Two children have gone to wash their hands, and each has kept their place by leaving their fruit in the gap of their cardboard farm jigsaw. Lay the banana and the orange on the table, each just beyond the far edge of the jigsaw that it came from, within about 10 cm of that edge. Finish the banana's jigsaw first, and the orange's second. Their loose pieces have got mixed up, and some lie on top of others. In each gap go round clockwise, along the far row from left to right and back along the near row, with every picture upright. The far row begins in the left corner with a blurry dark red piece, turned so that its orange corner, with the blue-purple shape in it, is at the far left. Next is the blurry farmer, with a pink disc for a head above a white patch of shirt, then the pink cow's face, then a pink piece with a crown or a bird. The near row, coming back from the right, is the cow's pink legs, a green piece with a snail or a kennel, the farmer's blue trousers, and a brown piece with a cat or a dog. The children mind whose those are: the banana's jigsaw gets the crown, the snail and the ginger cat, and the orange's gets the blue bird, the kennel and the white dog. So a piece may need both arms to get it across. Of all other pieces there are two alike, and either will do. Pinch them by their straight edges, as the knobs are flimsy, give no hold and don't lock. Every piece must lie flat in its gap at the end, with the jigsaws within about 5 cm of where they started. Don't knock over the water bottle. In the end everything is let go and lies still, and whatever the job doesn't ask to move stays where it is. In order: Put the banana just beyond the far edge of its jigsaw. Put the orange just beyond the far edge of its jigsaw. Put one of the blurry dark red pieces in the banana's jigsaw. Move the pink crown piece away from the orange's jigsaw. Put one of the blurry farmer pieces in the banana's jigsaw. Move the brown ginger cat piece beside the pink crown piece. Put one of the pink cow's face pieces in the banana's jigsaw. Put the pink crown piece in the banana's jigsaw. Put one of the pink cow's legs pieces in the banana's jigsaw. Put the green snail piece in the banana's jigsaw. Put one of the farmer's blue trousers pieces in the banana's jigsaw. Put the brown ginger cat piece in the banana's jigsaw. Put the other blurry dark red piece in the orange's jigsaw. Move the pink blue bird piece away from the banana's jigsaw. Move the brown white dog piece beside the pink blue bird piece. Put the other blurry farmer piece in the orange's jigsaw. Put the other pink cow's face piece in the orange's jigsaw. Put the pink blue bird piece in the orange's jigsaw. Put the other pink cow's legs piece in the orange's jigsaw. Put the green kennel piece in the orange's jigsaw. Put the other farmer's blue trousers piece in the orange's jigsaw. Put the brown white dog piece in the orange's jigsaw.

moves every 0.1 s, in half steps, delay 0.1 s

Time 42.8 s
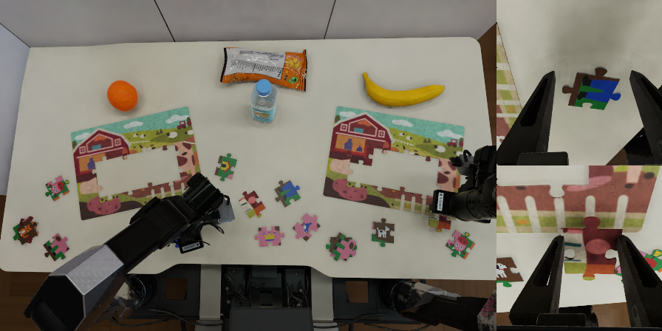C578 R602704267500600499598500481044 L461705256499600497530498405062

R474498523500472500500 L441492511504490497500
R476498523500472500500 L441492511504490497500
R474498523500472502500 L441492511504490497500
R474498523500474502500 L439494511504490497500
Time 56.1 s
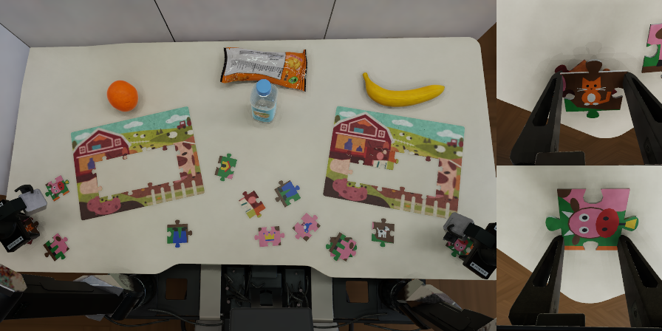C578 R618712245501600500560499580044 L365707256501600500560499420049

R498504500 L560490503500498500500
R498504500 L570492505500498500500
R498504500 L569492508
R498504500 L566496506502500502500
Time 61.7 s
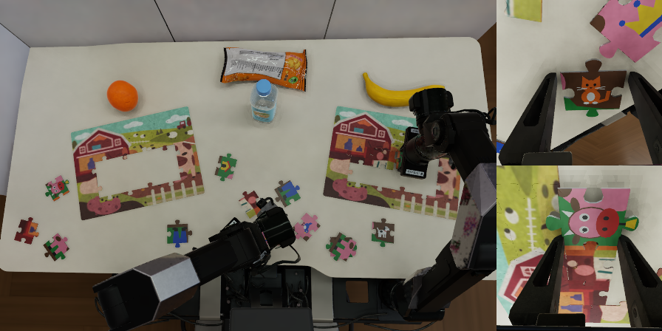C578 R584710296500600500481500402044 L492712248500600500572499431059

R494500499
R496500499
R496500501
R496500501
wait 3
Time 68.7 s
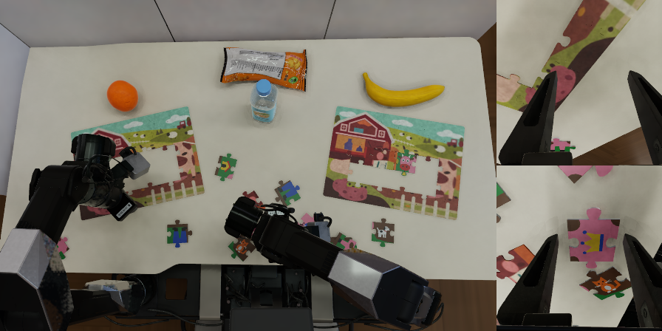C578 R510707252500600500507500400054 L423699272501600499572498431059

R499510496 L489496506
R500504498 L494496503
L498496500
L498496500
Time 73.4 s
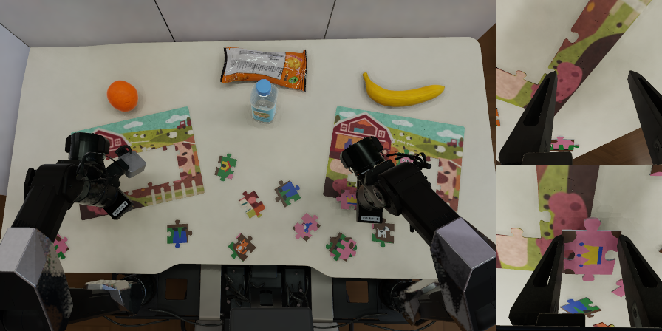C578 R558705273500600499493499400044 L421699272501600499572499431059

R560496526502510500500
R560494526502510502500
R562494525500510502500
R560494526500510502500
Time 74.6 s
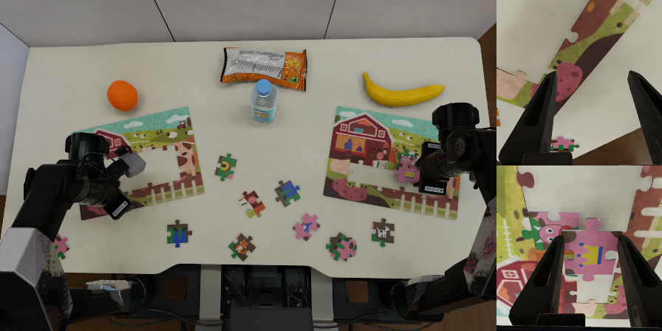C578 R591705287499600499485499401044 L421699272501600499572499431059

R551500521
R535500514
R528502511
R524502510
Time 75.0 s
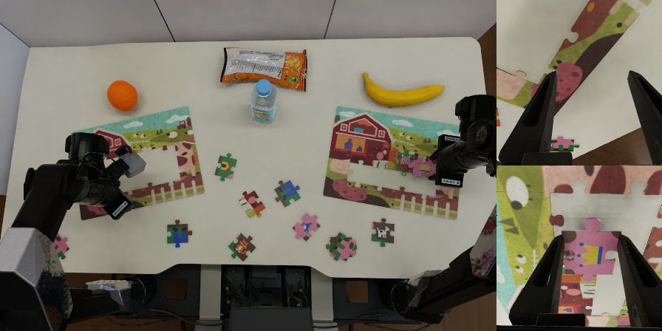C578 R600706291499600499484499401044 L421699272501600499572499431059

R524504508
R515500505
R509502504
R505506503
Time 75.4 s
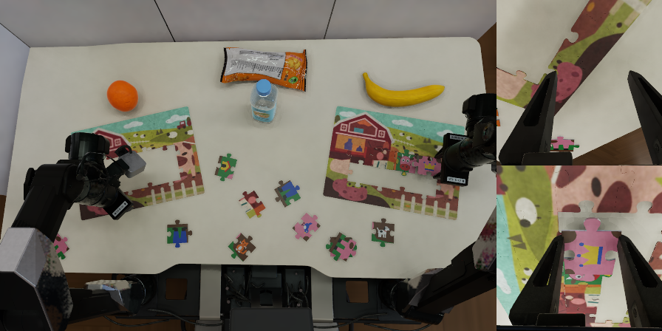C578 R603707292499600498483498401044 L421699272501600499572499431059

R506510501
R504512497
R504510499
R502504498
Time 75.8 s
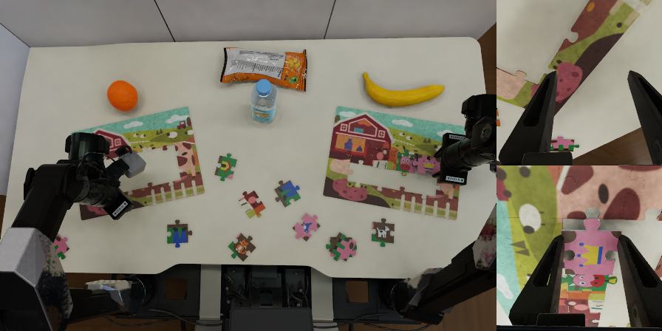C578 R603709293499600499484499401044 L421699272501600499572499431059

hold
R502496500
R502496500
R502496500
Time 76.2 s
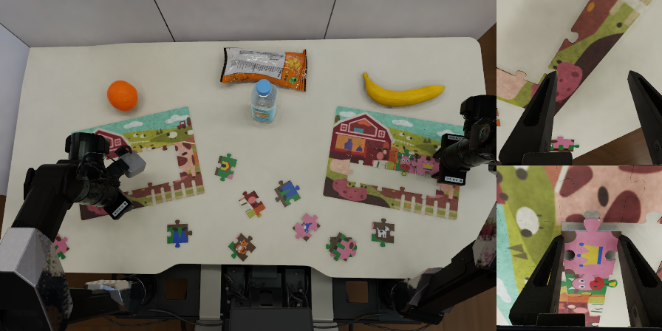C578 R603710292499600499483499401044 L421699272501600499572499431059

R502496500
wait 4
R500502500500500500507
R500504502
R500506500
R500506500
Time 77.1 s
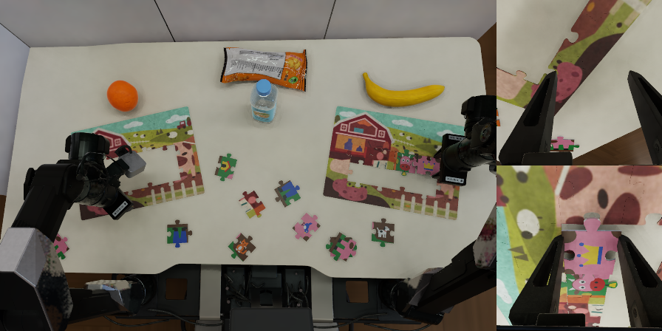C578 R604710292499600499483499401044 L421699272501600499572499431059

R500504500
hold
hold
hold
R500500500500500500514
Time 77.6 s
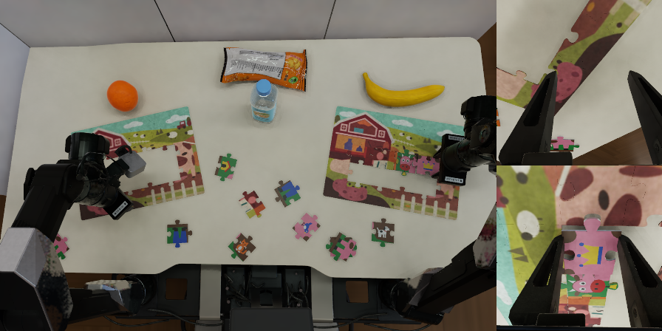C578 R604711292499600499483499401044 L421699272501600499572499431059

R500500500500500500510
R500500500500500500505
hold
hold
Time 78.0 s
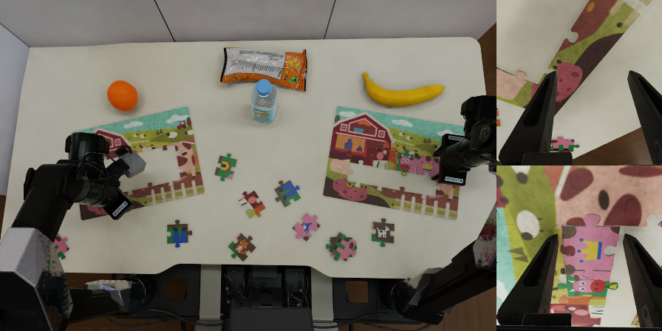C578 R604711292499600499483499401054 L421699272501600499572499431059

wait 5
R488480488500490500500
R474458478500480500500
R455458464502472500500
R440470460504466499500
R458488469500478500500
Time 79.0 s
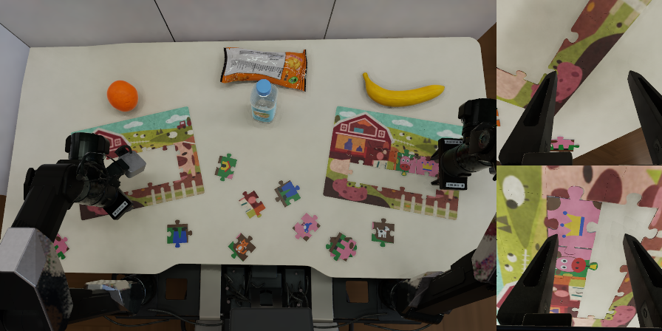C578 R599705288499600500497500400054 L421699272501600499572499431059

R462496470500478500500
R457500465498472500500
R445498457498466500500
R446496459500466500500
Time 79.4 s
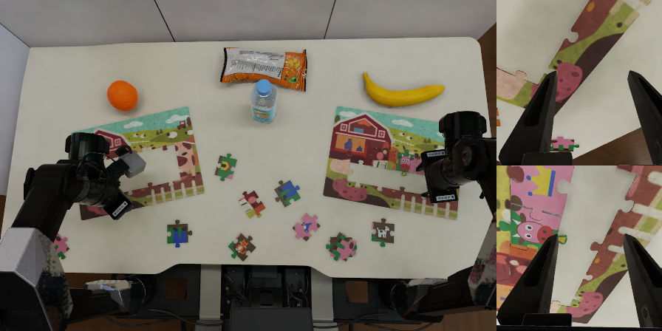C578 R591704281500600499514499401054 L421699272501600499572499431059

R446500459500466500500
R446500459500464500500
R448500459500464500500
R448500459500464500500
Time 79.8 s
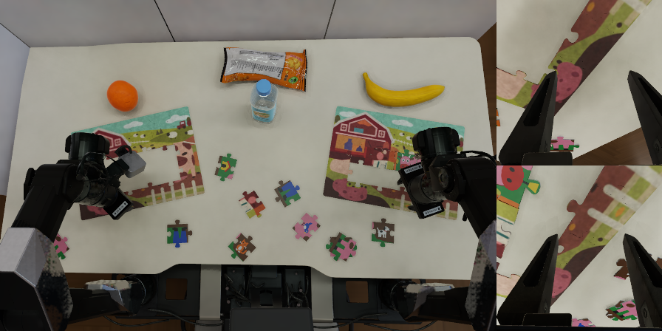C578 R581704274500600499536499407054 L421699272501600499572499431059

R448500459500464500500
R448500459500464502500
R448500459500464502500
R448500459500464500500
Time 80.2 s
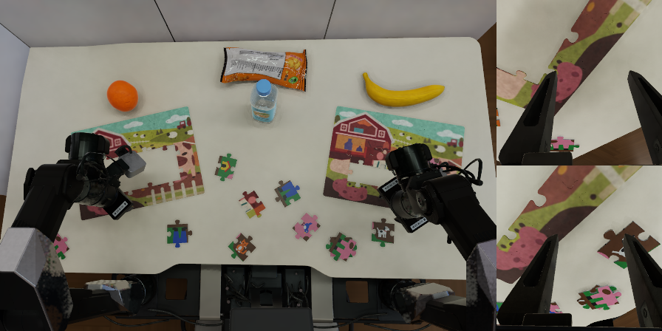C578 R572704267500600499557499418054 L421699272501600499572499431059

R448500459500464500500
R447500457500464500500
R449502456500464500500
R450502458500464500500
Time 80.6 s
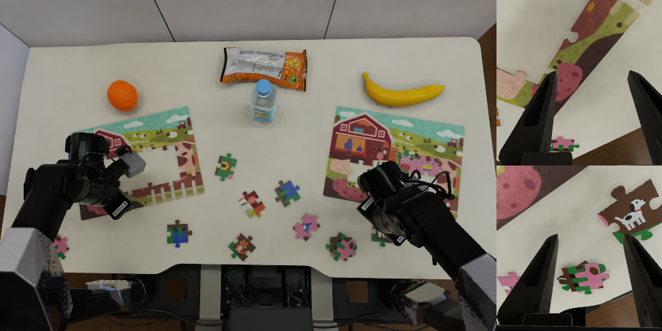C578 R564704260500600499572499430054 L421699272501600499572499431059

R452504460500470500500
R457504465500478500500
R471504473500486500500
R476506478500494500500
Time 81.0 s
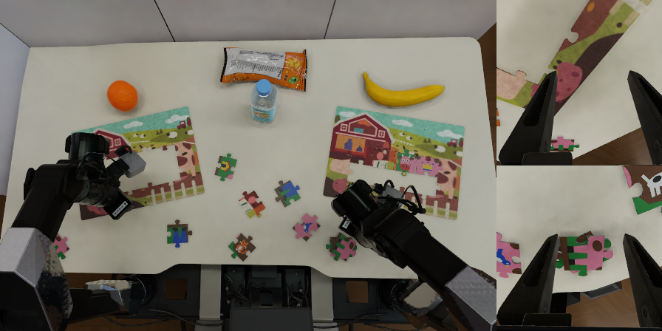C578 R554705253501600500584499446054 L421699272501600499572499431059

R480508481
R481508483
R488506488
R492508489
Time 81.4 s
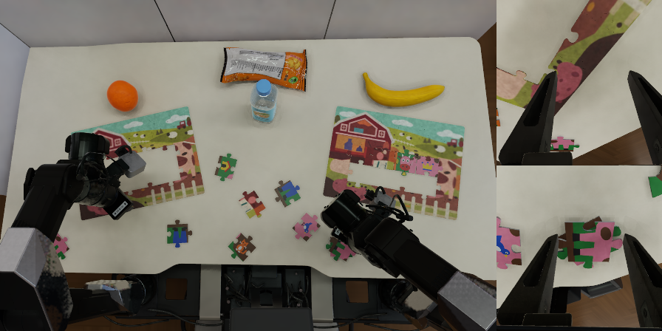C578 R551705250500600500585500447054 L421699272501600499572499431059

R492512491
R492514491
R495514493
R499514494
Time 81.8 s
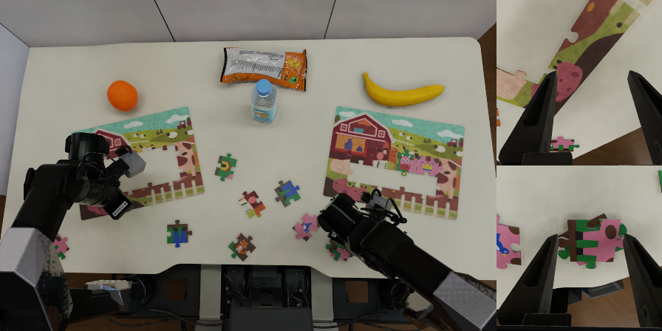C578 R550707250500600501585500447054 L421699272501600499572499431059

R499510494
R499506496
R497502496
R499502496
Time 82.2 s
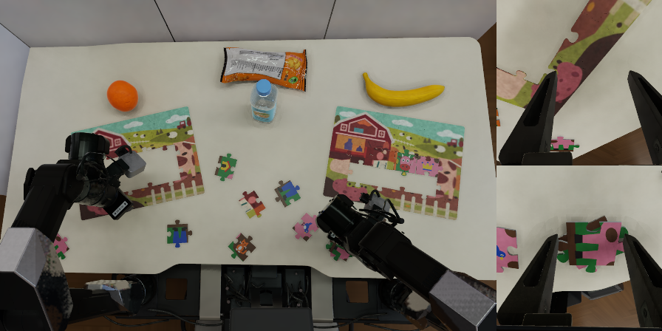C578 R549709249500600500585500448054 L421699272501600499572499431059

R499502496
R499502496
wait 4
R502506502
R507510503
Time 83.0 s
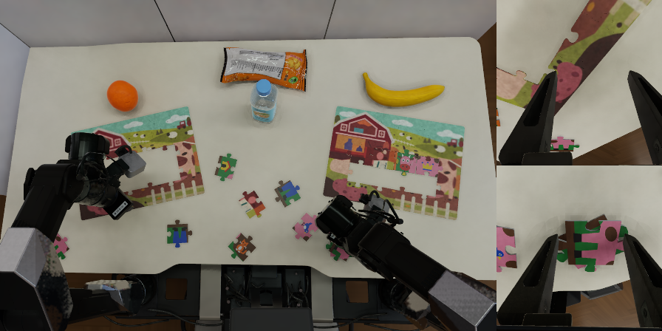C578 R549709249500600500585500448054 L421699272501600499572499431059

R507508503
R504508501
R502512502
R502510502
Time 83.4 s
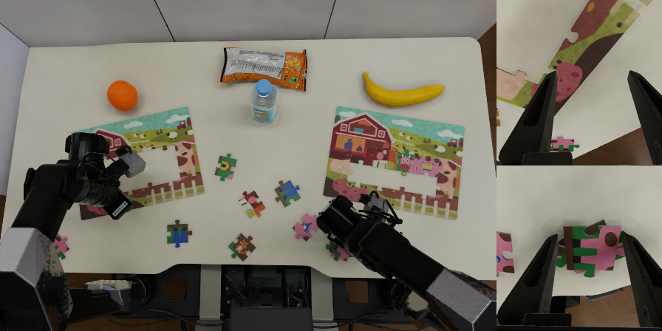C578 R550711249500600500585500448054 L421699272501600499572499431059

R502504502
hold
hold
hold
hold
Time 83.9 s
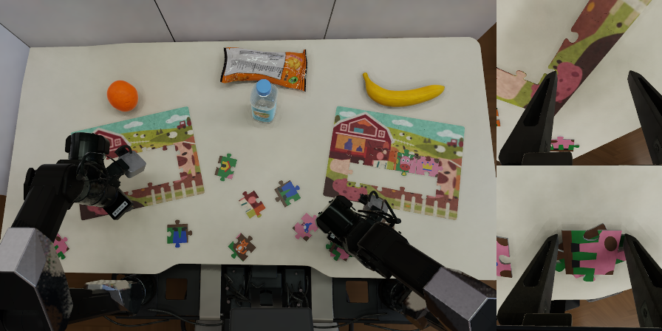C578 R550712249500600500585500448054 L421699272501600499572499431059

hold
hold
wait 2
R500500500500500500484
R500500500500500500484
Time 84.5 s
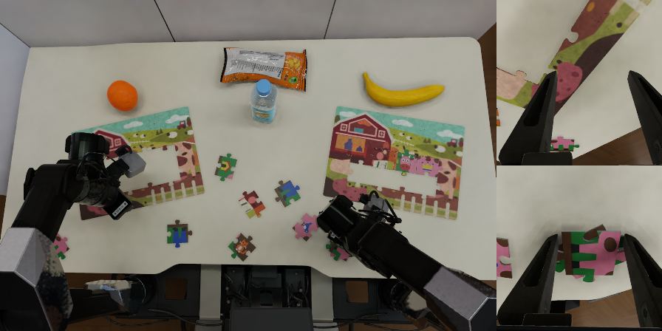C578 R550712249500600500585500448051 L421699272501600499572499431059

R500500500500500500491
R500500500500500500495
R500500500500500500495
R500500500500500500495
R500500500500500500505
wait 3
R500488500
R500478500
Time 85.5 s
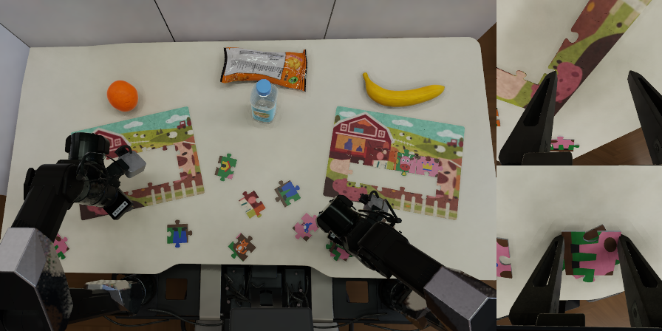C578 R550711249501600500585499448044 L421699272501600499572499431059

R514470512500484502500
R529468523500468502500
R538476532500466502500
R541484535500466500500
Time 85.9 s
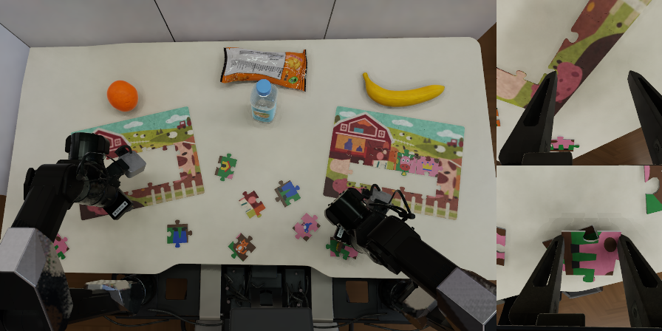C578 R553707251501600499592499460044 L421699272501600499572499431059

R543492533500468500500
R540494531502468500500
R540496529502466500500
R538498530500466500500
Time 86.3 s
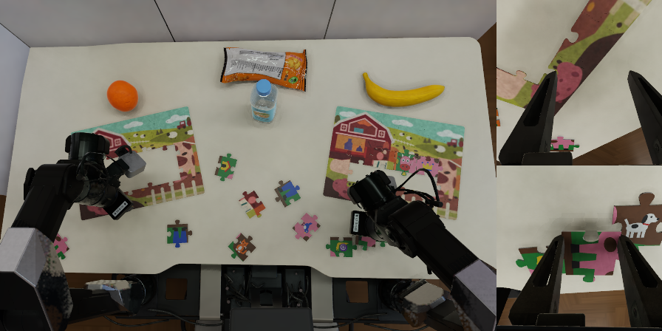C578 R561705257500600499600500490044 L421699272501600499572499431059

R538498530500466500500
R538498530500466500500
R538500528500466500500
R538500528500466498500
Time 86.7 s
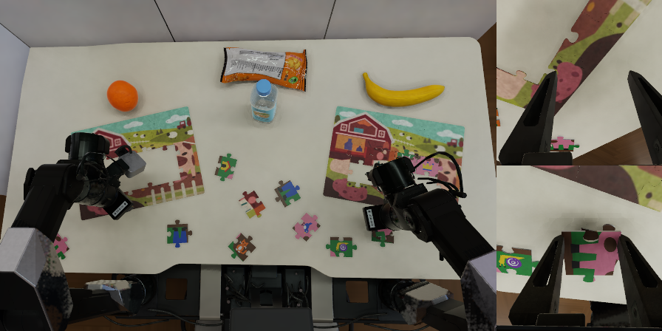C578 R568705263500600500598500518044 L421699272501600499572499431059

R538500528500466498500
R538500530500466500500
R540500529500466500500
R540500527500466500500
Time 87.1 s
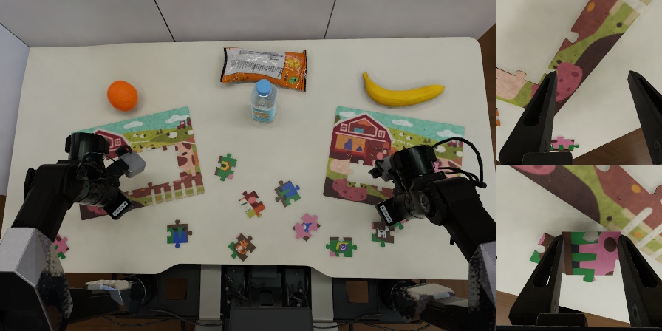C578 R576705268500600500589500545044 L421699272501600499572499431059

R538500528500466498500
R538498528500466498500
R538500528498464500500
R538500528498464500500
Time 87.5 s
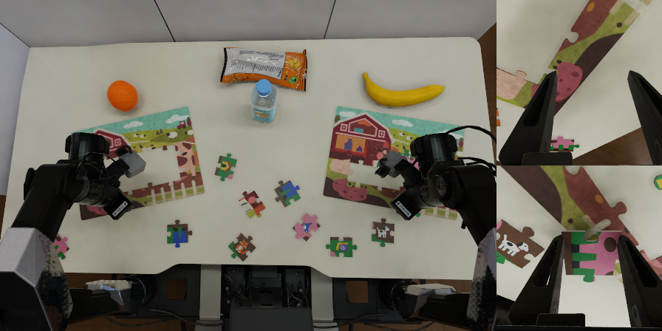C578 R583705273500600500573500568044 L421699272501600499572499431059

R538502528500466500500
R538504528500466500500
R524502518500480498500
R519504517500480498500
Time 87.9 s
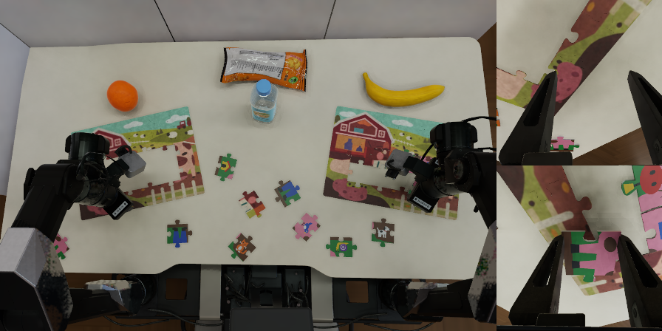C578 R589705278500600500554500584044 L421699272501600499572499431059

R519504515500470500500
R518502511500480500500
R516506509500480500500
R514506512500472500500
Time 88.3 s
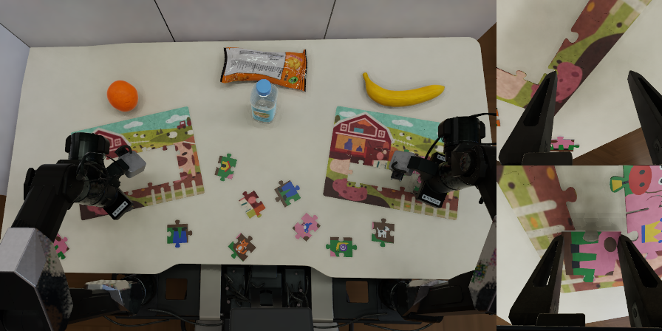C578 R593706281500600500539500592044 L421699272501600499572499431059

R510506510500480500500
R505508507500484500500
R503512504500480498500
R502512502500484498500
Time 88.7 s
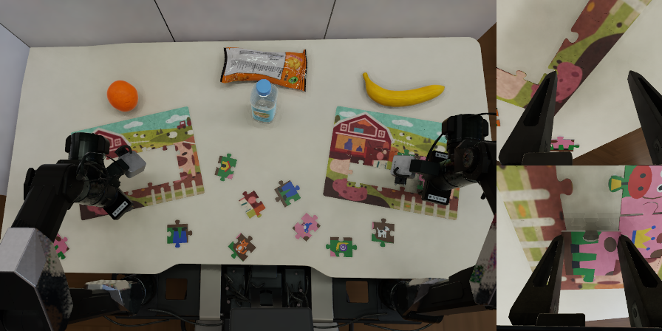C578 R594707282500600500525500597044 L421699272501600499572499431059

R502514500500494500500
R500514498
R502510498
R500504498
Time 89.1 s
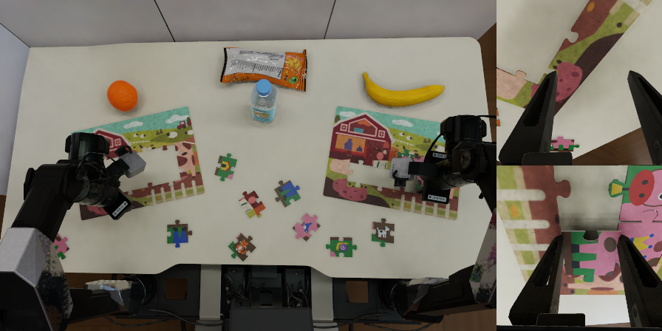C578 R594709283501600501519499598044 L421699272501600499572499431059

hold
hold
R498504498500500500507
R496508499
R496508499
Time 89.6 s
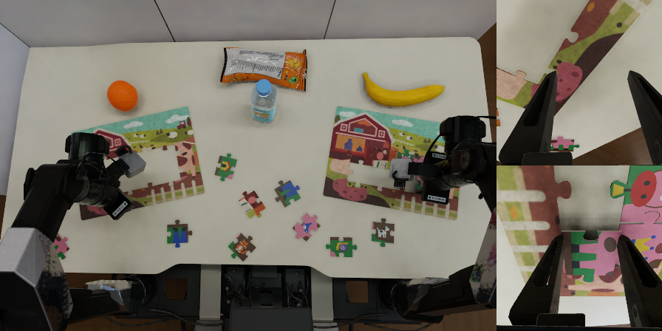C578 R594710282501600501519499598044 L421699272501600499572499431059

R498508498
R498506498
R498504498
hold
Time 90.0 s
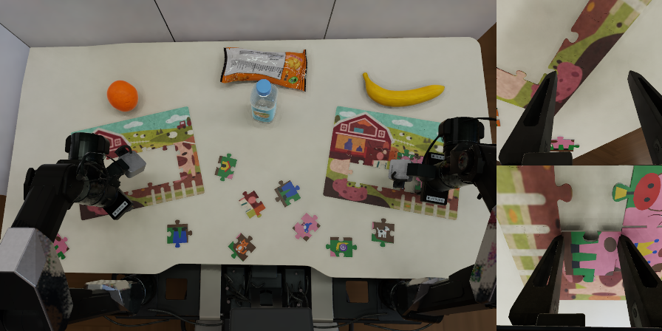C578 R594711282501600501519499598044 L421699272501600499572499431059

hold
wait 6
R500500500500500500514
R500500500500500500509
R500500500500500500505
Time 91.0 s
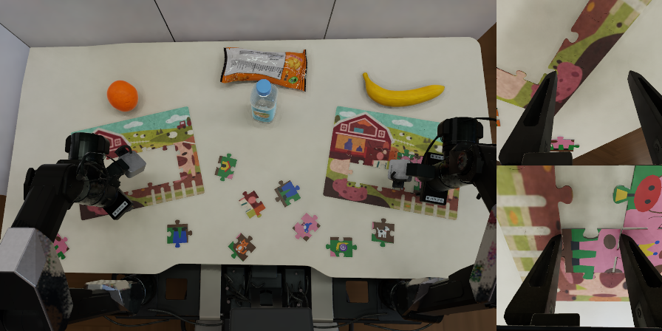C578 R594711282501600500519499598051 L421699272501600499572499431059

hold
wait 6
R500488500
R500478500
R479468486500498500500
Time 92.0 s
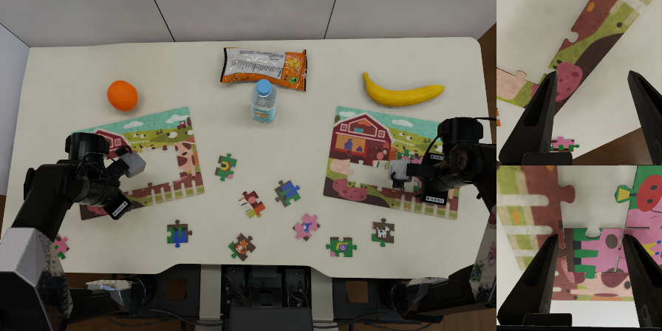C578 R594711282500600500519500598054 L421699272501600499572499431059

R458464471500494500500
R465472476502494500500
R463484474502494500500
R453492466500494500500
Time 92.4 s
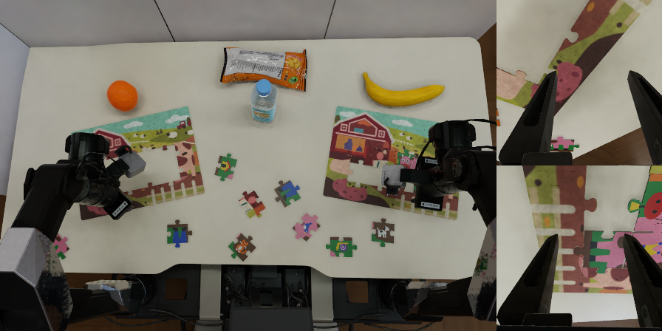C578 R588705278501600500517500599054 L421699272501600499572499431059

R443494458500490500500
R443492458502490500500
R446496459500492500500
R448498459500490500500
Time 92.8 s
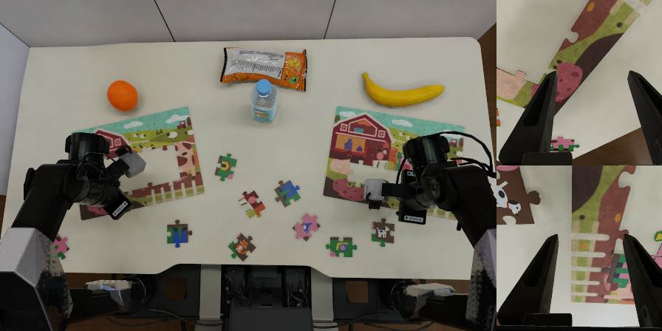C578 R578705271501600500513500599054 L421699272501600499572499431059

R448498459500490500500
R448498461502490500500
R446498461500490502500
R448498461500490502500
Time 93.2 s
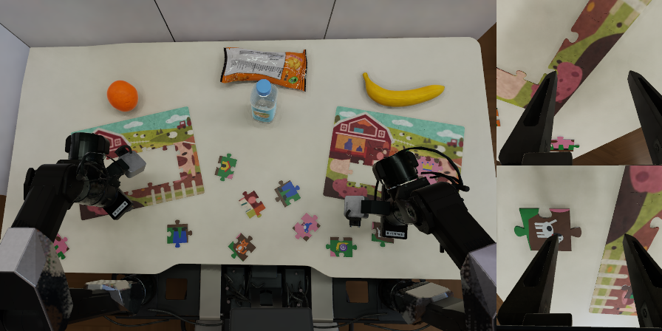C578 R569705264502600499510500600054 L421699272501600499572499431059

R448498461500490500500
R448500461500490500500
R448500461500490500500
R448500459500490500500
